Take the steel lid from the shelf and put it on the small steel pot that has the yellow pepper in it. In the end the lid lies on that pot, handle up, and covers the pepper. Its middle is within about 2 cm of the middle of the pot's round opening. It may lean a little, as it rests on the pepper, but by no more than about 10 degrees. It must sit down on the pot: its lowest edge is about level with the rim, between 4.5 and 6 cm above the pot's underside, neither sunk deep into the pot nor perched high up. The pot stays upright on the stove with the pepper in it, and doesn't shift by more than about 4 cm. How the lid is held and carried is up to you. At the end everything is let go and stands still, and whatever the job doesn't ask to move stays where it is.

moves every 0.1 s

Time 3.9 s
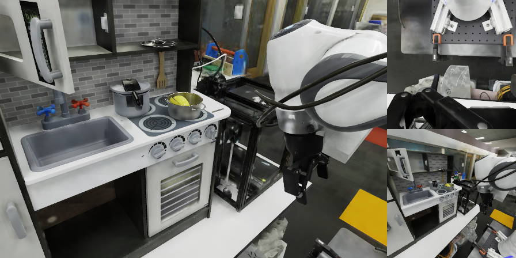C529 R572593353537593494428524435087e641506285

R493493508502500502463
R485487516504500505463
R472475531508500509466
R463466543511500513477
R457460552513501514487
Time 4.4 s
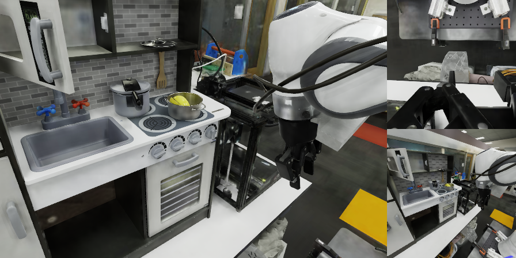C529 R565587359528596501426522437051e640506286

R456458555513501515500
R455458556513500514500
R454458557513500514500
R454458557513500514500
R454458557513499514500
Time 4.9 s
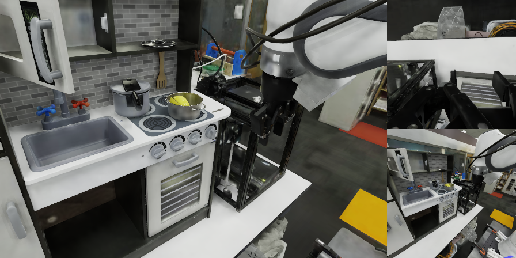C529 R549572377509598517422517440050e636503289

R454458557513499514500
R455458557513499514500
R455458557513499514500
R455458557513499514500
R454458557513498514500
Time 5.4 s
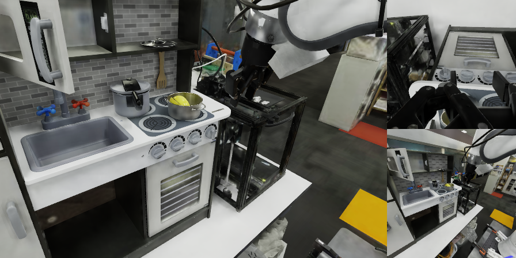C529 R532557396489594533420511441050e630500295

R454458557513498514500
R454458557513498514500
R454458558513498514500
R454457558514497514500
R454457558514497514500
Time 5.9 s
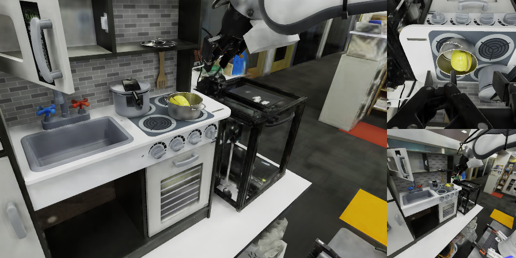C529 R515542414471584546420505440050e623497303

R454457558514497513500
R454457558514497513500
R454457558514496513500
R453457558515496513500
R459461553513496512500
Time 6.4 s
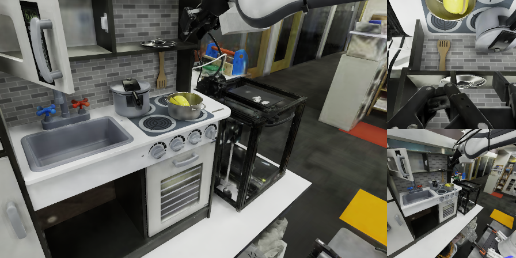C529 R499527431455568558421500438050e615496314

R464466547512497510500
R472473537510497507500
R479478529508498505500
R487485520506498503500
R493489514504499501500
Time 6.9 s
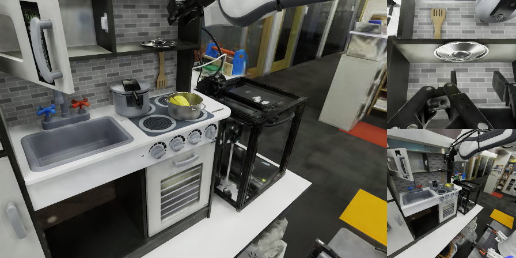C529 R491521441448559561423498437050e609496322

R497492510504499500500
R499493508503499500500
R500494507503499500500
R500495507503499500500
R500495506503499500500
R500495506
R500495506
R500495506
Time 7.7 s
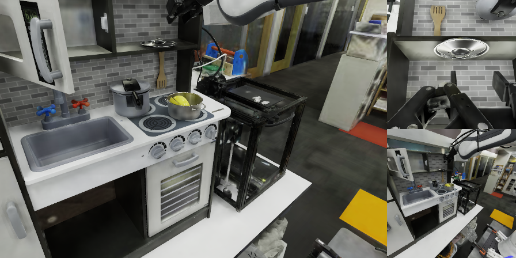C529 R490520442448559562423498436050e608496322

R500495506
R500496506
R499498505
R499499503
R499500502
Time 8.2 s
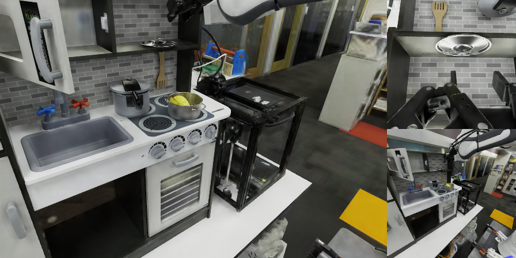C529 R490519443447558563423500436050e608496323

hold
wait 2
R496501503500505500500
R493504506500510500500
R487508510500518500500
R482512512498524501500
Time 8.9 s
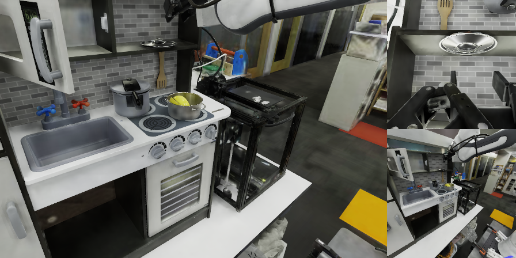C529 R489519445452556567419502441050e606497324

R480514515497528501500
R480513518497529502500
R480511521498530502500
R480511523499531503500
R479514525499531503500
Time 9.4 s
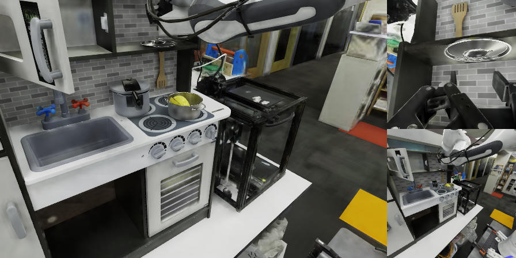C529 R483526450477557579405503470050e597500334

R478515526499530503500
R482511521499523502500
R485510520500519502500
R490508519500516502500
R494506517500515502500
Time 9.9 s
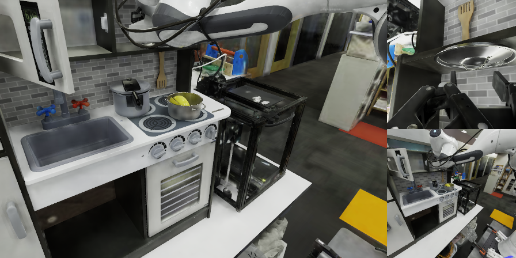C529 R477533458499558582400502497050e582509345

R496503511500511502500
R497502508500509502500
R499502506500508501500
R501502505500507501500
R502502505501507500500
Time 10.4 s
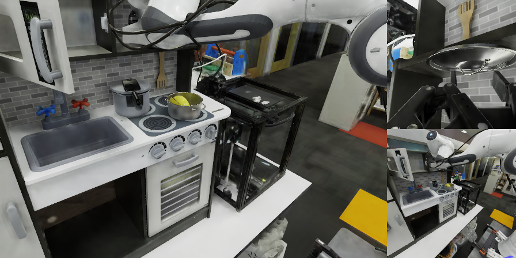C529 R475535462503558581400501504050e576514349

R502502503501506500500
R503502503501506500500
R503503503500505501500
R504501501500505501500
R504499499500504501500
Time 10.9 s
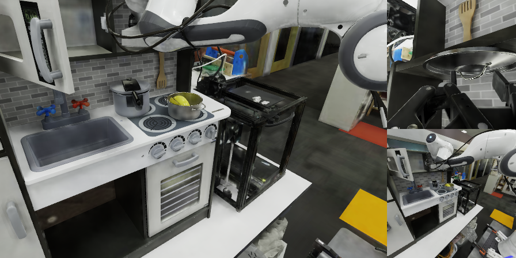C529 R475537465505558582400501506050e574516351

R504498497500504500500
R503497496500504500500
R503497496500504500500
R504498496500504500500
R504498495500504500500
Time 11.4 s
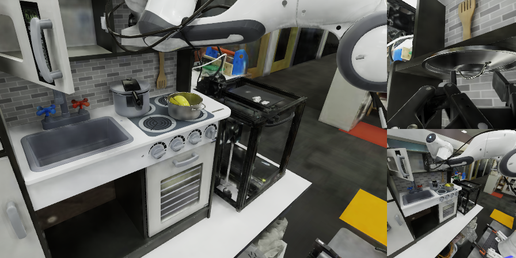C529 R475537465505558582400500506050e574516351

R504498495500504500500
R504498495500504500500
R504498495500504500500
R504498496500504500500
R505498496500504500500
R503498496
R503499497
R503499497
R503499498
R503499498
R503499498
R503499497
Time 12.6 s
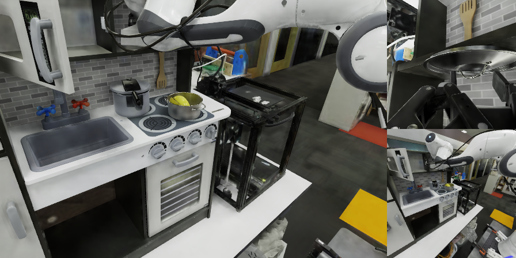C529 R475537465506558581400501507050e574517351

R503499497
R502499497
R502499498
R502499498
R502499499
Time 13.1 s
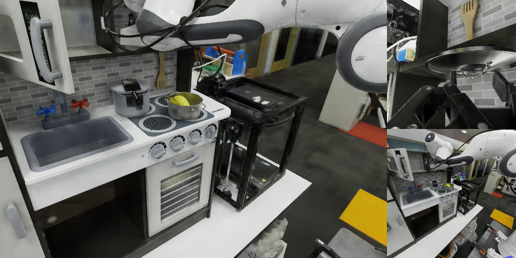C529 R476536464507558581400500509050e574517350

hold
hold
hold
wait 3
R500500499500500500460
R500500499500500500460
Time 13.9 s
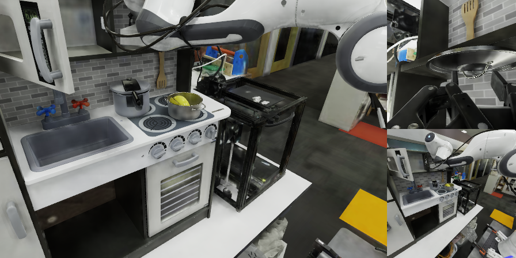C529 R476536464508558581400500509041e573517350

R500500499500500500460
R500500500500500500464
R500500500500500500474
R500500500500500500484
R500501500500500500494
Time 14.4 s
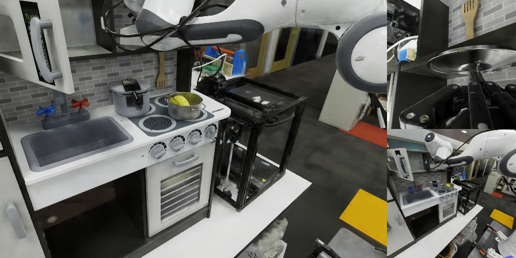C529 R476536464508557581400500510003e574516350

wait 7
R503495497
R505489494500498500497
R515484484500496500497
R524479474500494500497
R534481465499491500497
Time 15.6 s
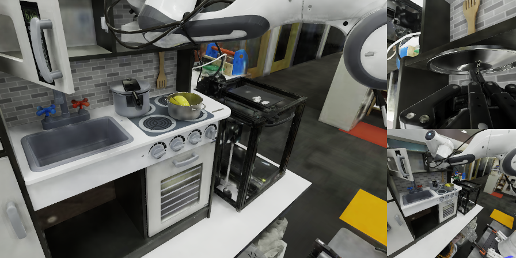C529 R478532462507556582400500508003e577514348

R540486458499488500497
R545493454498487500497
R538500461498489499497
R539509460498488499497
R538516459498486499497
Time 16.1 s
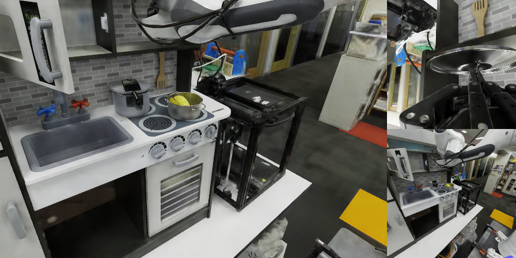C529 R487528453499556583400499500003e590503337

R540522458498483499497
R534517466498487499497
R531526472498487499497
R525535477498486500497
R520545481498484500497
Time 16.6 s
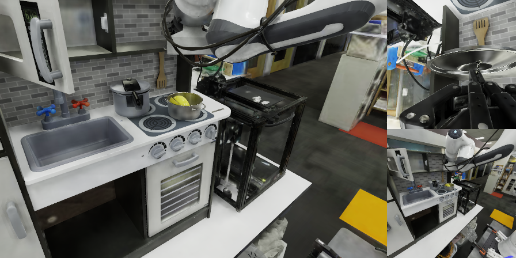C529 R496537444487557581401500484003e603497326

R516551487498484500497
R513550491499486500497
R509547494501487500497
R506533494501490500497
R503528495501492501497
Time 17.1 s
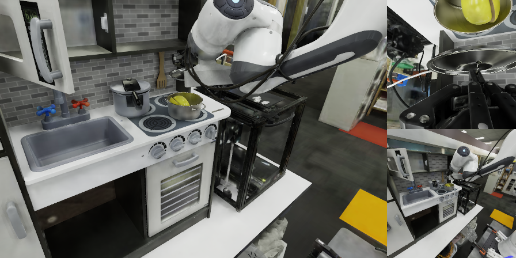C529 R500555443477558578404502471003e606497325

R500523496500493502497
R498522497500494502497
R498520498500495502497
R498517499500496502497
R498513499500496503497
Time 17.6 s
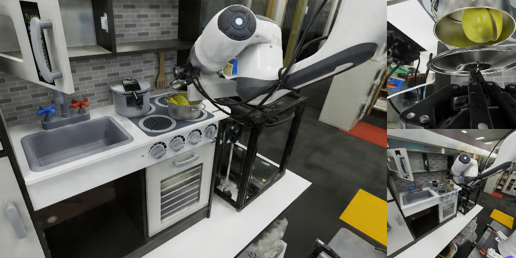C529 R500563443475558577405502468003e605497326

R498510498500496503497
R498509498500496502497
R498508498500497502497
R498508498500497502497
R498508498499497502497
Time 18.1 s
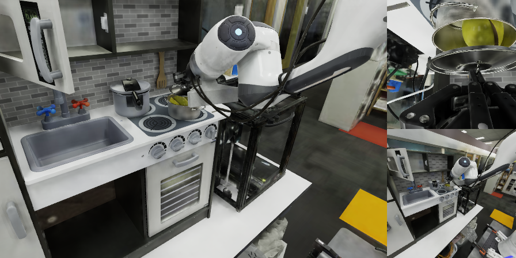C529 R500567444474558577406502466003e604497328

R498505497499497503497
R499502497499497503497
R499499497500497503497
R499498497500497502497
R499498496500497502497
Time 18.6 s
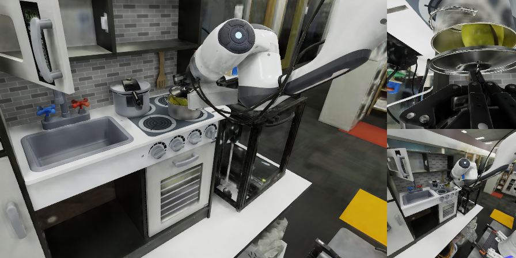C529 R499568444473558577406502466003e604498329

R499498496500497502497
R499498496500497502497
R499498496499497502497
R499499496499497502497
R499499496499498502497
R500499496499498502497
R500499496499498502497
R500499496499498502497
R500499496499498502497
R500499496499498502497
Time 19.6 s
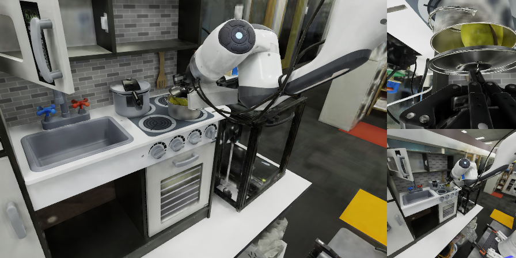C529 R499568444473558577406502465003e604498329

R500499497
R501499497
R501498497
R500498496
R500498496
R500498496
R500498496
R500498496
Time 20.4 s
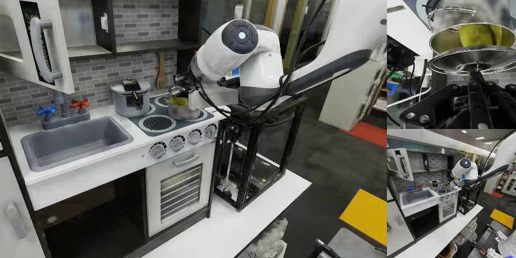C529 R499568444471558576407500464003e604498329

R501498497
R501498497
R502499498
R502499499
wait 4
R500501502
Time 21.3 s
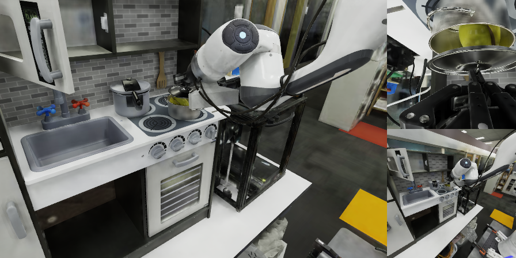C529 R499568443471558576407500464003e604498329

R500503504
R499503505
R498505506
R497507508
R496507508
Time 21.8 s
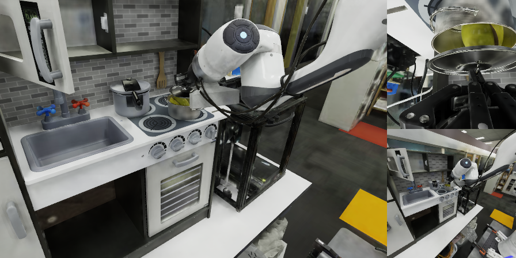C529 R500568444471558576406500465003e604498329

R495509509
R494510509
R493509509
R493510509
R493510510
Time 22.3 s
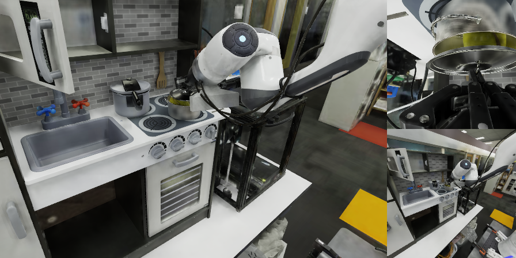C529 R500571445471559576406500465003e603498330

R493508509
R493508509
R493507509
R493507509
R493508509
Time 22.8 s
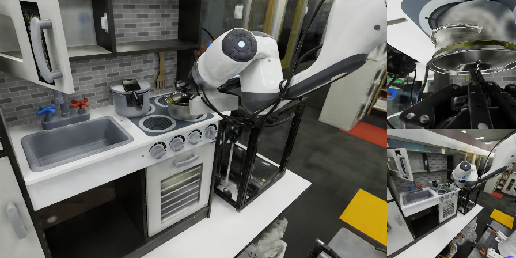C529 R500574445472559576406500465003e603498331

R493508508
R493509508
R493509508
R493509508
R500500500500500500497
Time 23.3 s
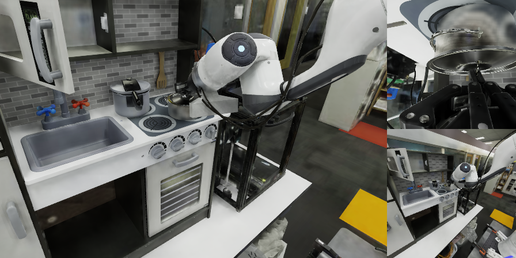C529 R500575445471558576406500465003e602498332

hold
hold
hold
R500500500500500500540
R500500500500500499540
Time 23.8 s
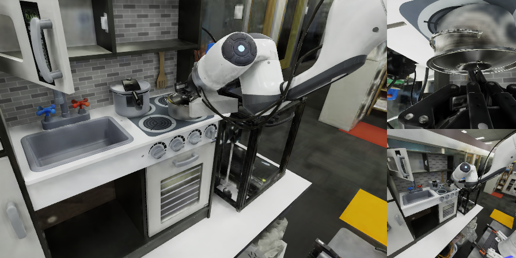C529 R500575445471558576406499465011e602498332

R500500500500500499540
R500500500500499499535
R501494498501499499525
R502488496501499499515
R505475487500500499506
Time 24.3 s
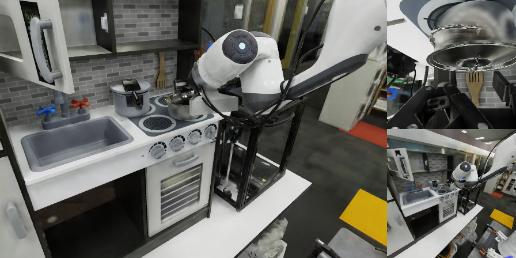C529 R500573445471558576406499465050e603498330

R508464479
R511459469
R515458462
R517468464501501497500
R518477468501501497500
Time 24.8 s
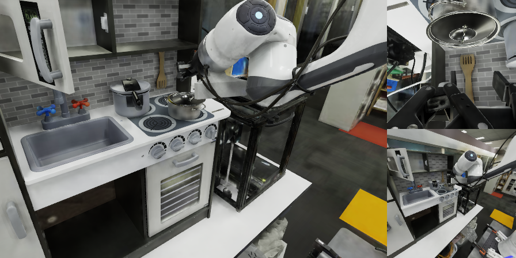C529 R502558435468558575407497463050e610496319

R515490479501502497500
R511499488500502496500
R507504496500502496500
R504505499499502497500
R502505500499501497500
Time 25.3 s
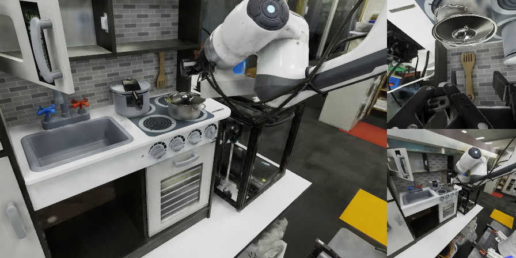C529 R505555431469557576407497464050e614496314

R502504501500501497500
R501503501500501497500
R501502501500501497500
R501502501500501497500
R501502501500501497500
R501502501
R501502501
hold
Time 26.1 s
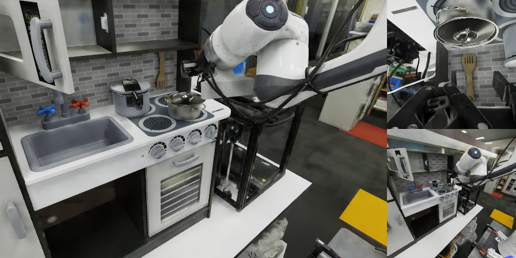C529 R505556430470558576407499464050e614496314

hold
hold
R499498502
R499498503
R499498503
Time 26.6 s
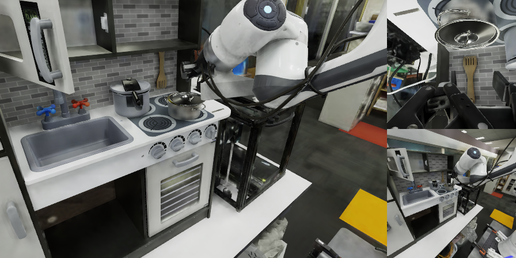C529 R506557430471558576407500464050e614496314

R499498502
R498498502
R498498502
R498498502
R498498502
R498498502
R498498502
R499499502
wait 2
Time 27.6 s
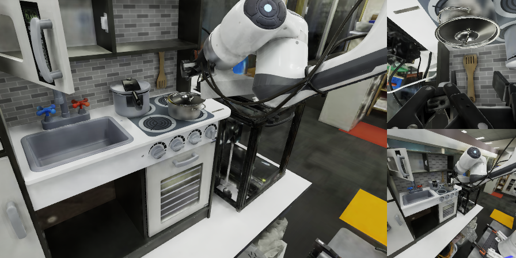C529 R506556431471558576406500465050e614496314

hold
R499501501
R498501501
R498501501
R498501501
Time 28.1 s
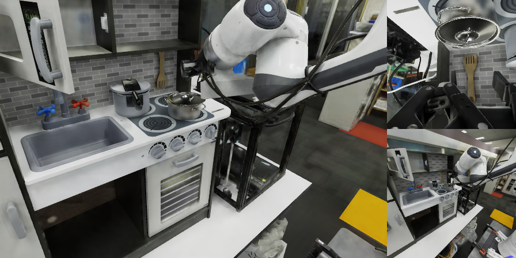C529 R506556431471558576407500465050e614496314

R499501501
R499501501
hold
hold
hold
